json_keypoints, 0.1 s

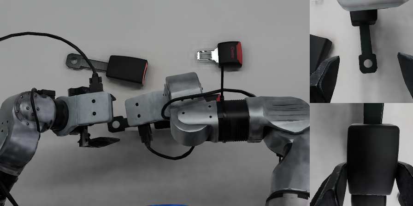R 249 -48 63, 1 1 -100, 100 7 1, 50. L 245 70 96, -2 -71 -70, -100 2 0, 67. Camera 88 10 964, 20 -2 -98, -10 -100 0
{"right": {"points": [248.0, -48.8, 183.2, 213.7, -50.2, 63.0, 283.8, -45.4, 63.4]}, "left": {"points": [246.4, 155.8, 180.2, 201.4, 71.4, 95.8, 287.9, 69.4, 96.0]}}

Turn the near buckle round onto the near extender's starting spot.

{"right": {"points": [243.2, -60.3, 181.0, 217.3, -67.4, 61.0, 269.1, -51.6, 61.1]}, "left": {"points": [246.5, 155.8, 180.1, 200.7, 71.4, 95.7, 288.5, 69.2, 95.9]}}
